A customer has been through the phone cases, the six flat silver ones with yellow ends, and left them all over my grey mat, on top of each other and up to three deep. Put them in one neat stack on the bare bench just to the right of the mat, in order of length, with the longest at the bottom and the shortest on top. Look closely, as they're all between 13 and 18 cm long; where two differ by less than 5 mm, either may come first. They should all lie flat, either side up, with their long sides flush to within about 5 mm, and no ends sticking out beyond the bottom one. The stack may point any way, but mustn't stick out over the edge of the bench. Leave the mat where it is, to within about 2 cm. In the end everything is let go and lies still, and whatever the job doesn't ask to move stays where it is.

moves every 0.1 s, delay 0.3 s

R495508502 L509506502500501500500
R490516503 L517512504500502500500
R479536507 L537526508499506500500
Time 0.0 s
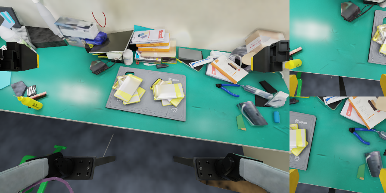C565 R591564299499589546600499504093 L416563300500587549600500500093

R471546510503501499500 L550532512500508501500
R466548514505492499500 L561537516502510501500
R465543521508483500500 L564538520503511501500
R467533525509470501500 L564539523504511501500
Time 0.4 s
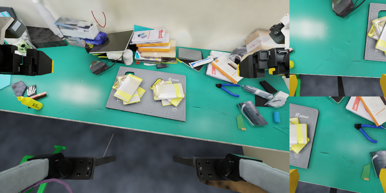C565 R582580299495592538599501511093 L431574302507590542599498486093

R465526524509458501500 L565541527503512501500
R461521523507449502500 L566545529502512501500
R457523520504443502500 L567547529502512501500
R454522515503440502500 L561541526503509501500
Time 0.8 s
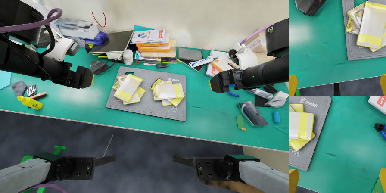C565 R575593303488592538595500530093 L451586304513591539595499469093

R453517512503439502500 L554535524504507500500
R451508514505439503500 L539525520504503500500
R450503514505439504500 L528517516504501499500
R448504510502442504500 L515507512503498500500
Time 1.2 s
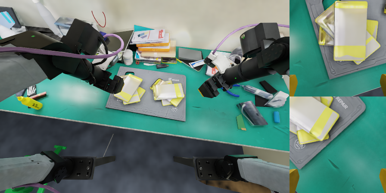C565 R565604308471593523567502575093 L472602310517592534589500454093

R448506505500445503500 L508501509503498500500
R456503499498457503500 L504499507503498500500
R466500494497468503500 L503498506503498500500
R480496489496481503500 L503499506502498500500
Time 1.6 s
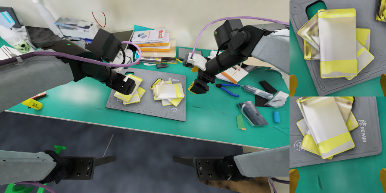C565 R548608319462592507510497599093 L478607312519592534588500452093

R489495488496489503500 L502499505
R493496488495494503500 L502499504
R494496489495495503500 L502499503
R493496490495496503500 L502497503
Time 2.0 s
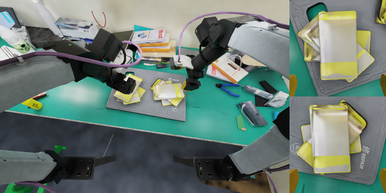C565 R543608320462592501492495600093 L478607313518592535588501453093

R493496490495497503500 L502497503
R494497491495498503500 L501497502
R496499493496498502500
R498500496497499501500
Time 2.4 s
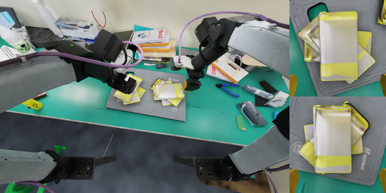C565 R542607318461592499489497599093 L478606314518591536589501454093

R499500498
hold
hold
hold
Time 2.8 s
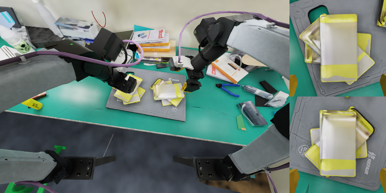C565 R541607317459591495488500599093 L478606314518591537589501454093

hold
R496507501502501500500 L502508504
R491514501 L505515509501500499500
R483531501504501501500 L509530517502500499500
R478546501505502502500 L511542523503500498500
R481548503505504502500 L508547520503500498500
R484541510507505502500 L504546514
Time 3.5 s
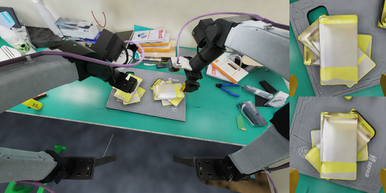C565 R538610316459591495485499599093 L480609317518591537589501454093

R491529514506505502500 L501532508
R496523512503505501500 L500520505501500499500
R500515508501505500500 L499512502
R501511504501504500500 L497511499
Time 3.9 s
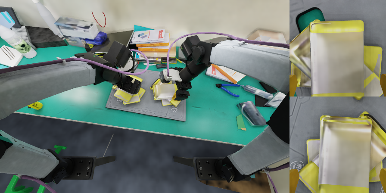C565 R533623314458591496485497599093 L483622321519590538589501454093

R502508502500504500500 L495510497
R502508501500504499500 L495509497
R502508500500504499500 L495510496
R502508500500503499500 L495510496
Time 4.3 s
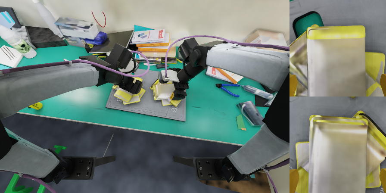C565 R532625316458591497486496599093 L484623323520589540589501454093

R502507500 L495510496
R502504502 L495507496
R502502502 L497504498
R502501501
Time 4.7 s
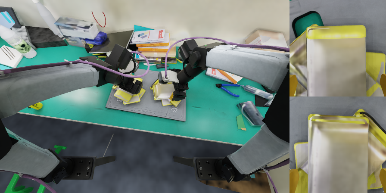C565 R532626315458591497488497599093 L483625322519590539589501454093

R502501500
R502501500
R502501500
hold
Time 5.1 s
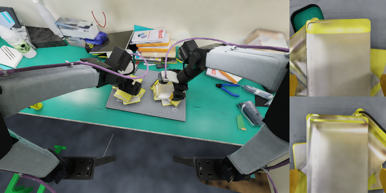C565 R532627316457590498488497599093 L483626322519590539589501454093

hold
hold
hold
R501504500499500500500 L500502500
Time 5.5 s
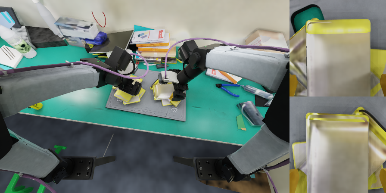C565 R533627316458591498489496599093 L483626322519590539589501455093

R500507499498500500500 L500505499499500501500
R501511499497500499500 L500508499498500502500
R501512498496500499500 L499510499498500502500
R501510498496500499500 L500510498
R500508499 L500507499498500501500
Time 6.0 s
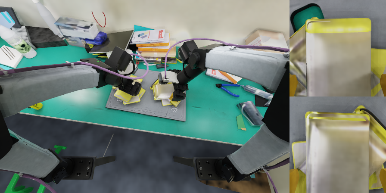C565 R533628316459591497489498599093 L483626321519591538589501455093

R500504501 L501505499
L501503500
hold
hold
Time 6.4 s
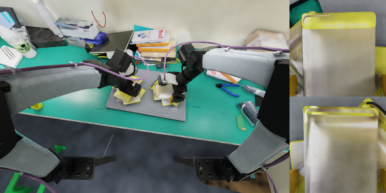C565 R533631315460591495489501599093 L482629321517592536589501454093

hold
hold
hold
L501498501
L501498501
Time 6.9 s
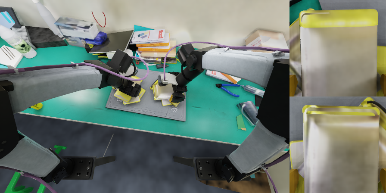C565 R533631315460591494489501599093 L482630321517592536589501454093

L501498501
R499499501500500500479 L501498501500500500478
R499500501500500500479 L501498501500500500478
R500499500499500500489 L501498500500501500488
R500499500499500500490 L501498500500501500488
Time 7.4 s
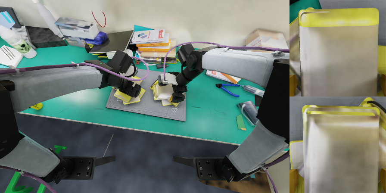C565 R533631315460591495489500599084 L482630321517592536589501454084

R500499499499500500490 L500498500500500500488
R499491501502500501490 L501489501503500499490
R499482502505500502490 L502480502505500497490
R499470504508500503490 L503467504508500495490
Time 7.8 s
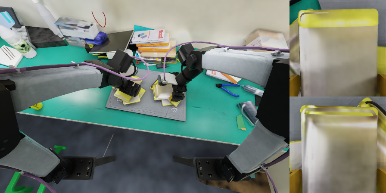C565 R533631316460591495489501599084 L482630321517592536589501454084

R498457506512500505490 L503453505511500493490
R506454498512502504490 L492452502510499494490
R515454490510503504490 L481459499508498495490
R532467470506507503490 L456478492504494498490
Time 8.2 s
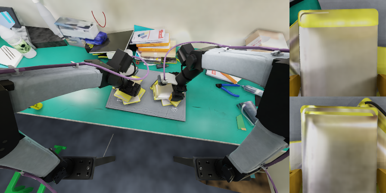C565 R533630316459591496489500599084 L483627321518591537589501454084

R548482456502511501490 L436497484500491501490
R557492445500514501490 L423510477497489502490
R557492446501515501490 L421511477497488502490
R556494450505515501490 L424509477498489501490
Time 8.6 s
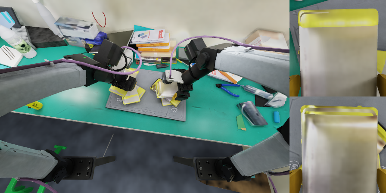C565 R543622307458591503497495600084 L468619321516589543593501463084

R555496453508515501490 L428508478498490500490
R551505457510512499490 L439507480499493500490
R546513462511509498490 L448507482499496499490
R531521475511503498490 L466505484500500499490
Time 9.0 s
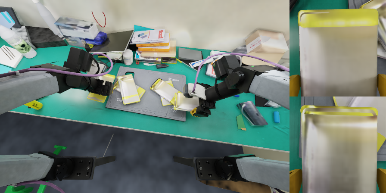C565 R561623292460591511516495599084 L444624316507591541598502479084

R519526488512499497490 L479503487
R507521498509496499490 L492500491502504499490
R502515502505496500490 L500498493503504499490
R500510502502497501490 L504496495503503499490
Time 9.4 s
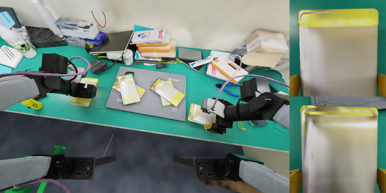C565 R574630280463591518527493596084 L427627312503592538599502487084

R498510497499498502490 L503496495503502499490
R497507494498498502490 L503496496503502499490
R496505492498499502490 L503496496503502499490
R497503493 L503497497503502499490
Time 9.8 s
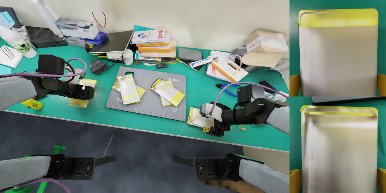C565 R574635280463591515525494597084 L427627311504592538599502485084

R497501494 L502498499
R497501495
R497501495 L500499503
R497500495 L500499503
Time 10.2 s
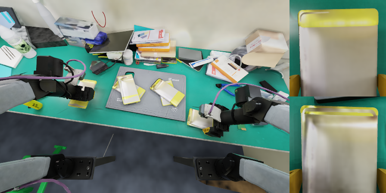C565 R574636279462592513525496597084 L428626310505592539599501483084

R497501495 L500499502
R498500496
R498498500
R499496502503499501490
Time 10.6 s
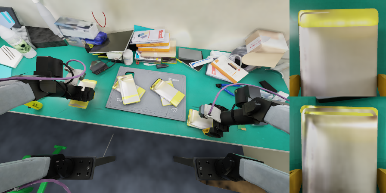C565 R574637278462592512526498597084 L428626310506591540599501483084

R499496503503499501490
R499497502
hold
hold
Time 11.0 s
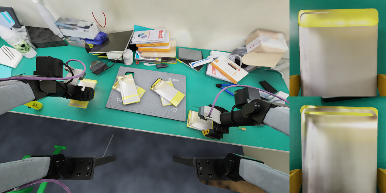C565 R573637277461591513524497597084 L428626311506591541599501483084

hold
hold
R500503499498500500490
R500505497496500501490
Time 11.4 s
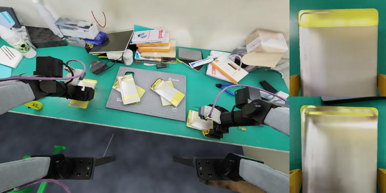C565 R573636278461591513524496597084 L428626311506591541599501483084

R500507496495500501490
R499508495494500501490
R499507495495500501514
R499505497496500501511
R499504497497500500508
R500504497497500500500
R500504497497500500500
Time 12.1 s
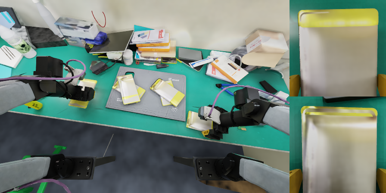C565 R573637277460591511524499597093 L428626311506591541599501483084

R500504497497500500500
R501497502502500499500
R503489508508500497500
R504477514515500496500
R505468519521500494500
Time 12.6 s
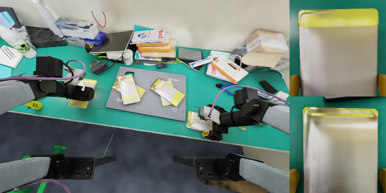C565 R573638277459591510524500597093 L428626311506591541599501483084

R490467518516503496500
R475471516508506498500
R450475521500515502500
R437475531498525502500
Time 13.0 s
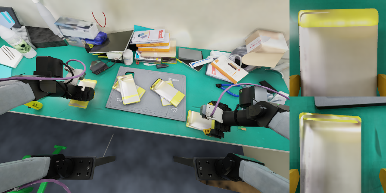C565 R572629281462589526523481595093 L428626311506591541599501483084

R429473541498537503500
R427473550499546504500
R427474555499554505500
R425472557501557505500
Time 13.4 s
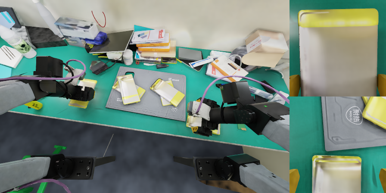C565 R552625282462590522526488596093 L428626311506591541599501483084

R422470557503557506500
R421469555503556506500
R423471550503553505500
R427475544501550503500
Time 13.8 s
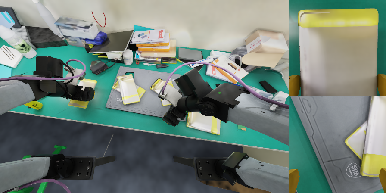C565 R521620295473592528565496576093 L428626311506591541599501483084

R439480535500542500500
R450484528500536498500
R470489519500527496500
R484493513501520495500
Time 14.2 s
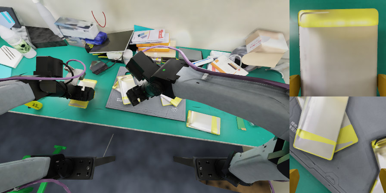C565 R494613307479591535587501549093 L428626311506591541599501483084

R499497505502514494500
R505498503503510494500
R506499503504507495500
R502498505505506496500
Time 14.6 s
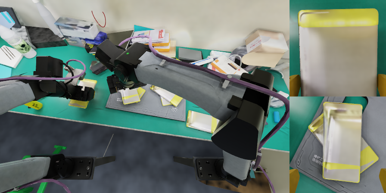C565 R484611311486593535595503531093 L428626311506591541599501483084

R500497506506505497500
R499497507506504497500
R500497506506503498500
R501498505505503498500
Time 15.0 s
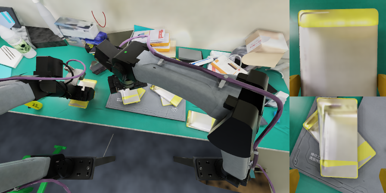C565 R485611311489593535596501528093 L428626311506591541599501483084

R501498504503502499500
R501499503
hold
hold
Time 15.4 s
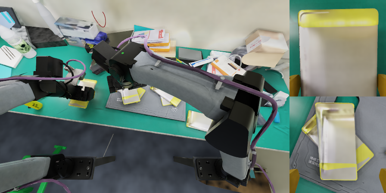C565 R485610312492592538597498526093 L428626311506591541599501483084

hold
hold
R497506506
R495513513501499501500
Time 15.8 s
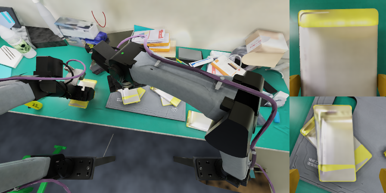C565 R485610312492592539597497525093 L428626311506591541599501483084

R490527523501497502500
R486538531502495503500
R487539530503494504500
R490536527503495504500
R493525516501495504500
R495519508499496502500
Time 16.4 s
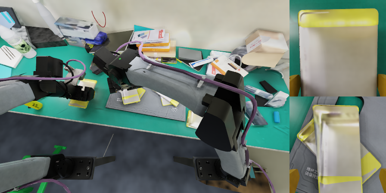C565 R482622319492591540596497527093 L428626311506591541599501483084

R498515503498496501500
R501512502498496501500
R501509502498497501500
R502509501498497501500
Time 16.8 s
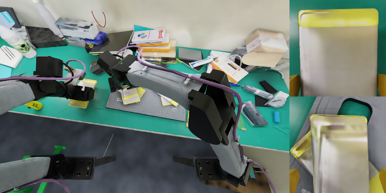C565 R480626321490590542596497528093 L428626311506591541599501483084

R502508500497497501500
R502508500497497501500
R502506500498498501500
R501504501
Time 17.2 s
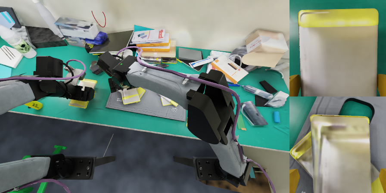C565 R480627321489590541596498529093 L428626311506591541599501483084

hold
R499498500
R499498500
hold
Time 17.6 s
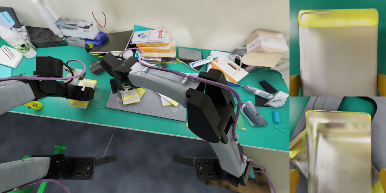C565 R481629322489591540595499530093 L428626311506591541599501483084

R501498500
R501498500
R501498500
R500497500
R500497500
R500497500
R501501500500500499500
R502505500499500498500
R503509499
R503511499498500497500
R503513499498500497500
R503513499498500497500
R503513499498500497500
R503512499498500497500
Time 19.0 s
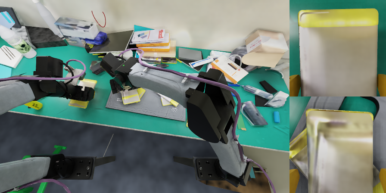C565 R481630321488591539595499531093 L428626311506591541599501483084

R503513499498500497500
R503513499498500497500
R502511499
R502506500
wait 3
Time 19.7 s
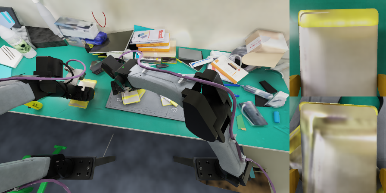C565 R481633321490592538595498531093 L428626311506591541599501483084

R501500500500500500479
R501499500500500500479
R501500500500500499489
R501500500500500500490
R501499500500500500490
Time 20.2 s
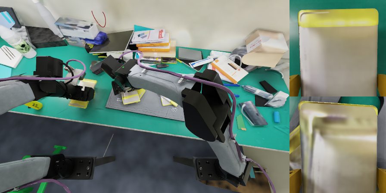C565 R481633321490592538595498531084 L428626311506591541599501483084

R499487502502500502490
R498475502503500504490
R497459503505500506490
R496444504508500509490
R509440504508501509490
R523437504507503509490
R550447503506506508490
R570461503505508506490
R582474502505510505490
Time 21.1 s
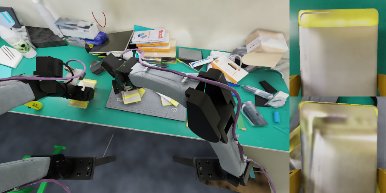C565 R485627321490592539595498530084 L428626311506591541599501483084

R581477504506511506490
R576477505507512508490
R574477505508512508490
R575478506508512507490
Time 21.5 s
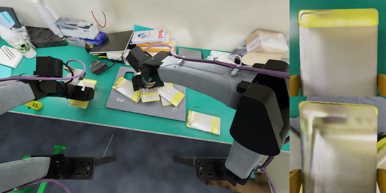C565 R515624320499593537598494517084 L428626311506591541599501483084

R577481505508512506490
R576482508510510506490
R576483511512509506490
R571489514515507505490
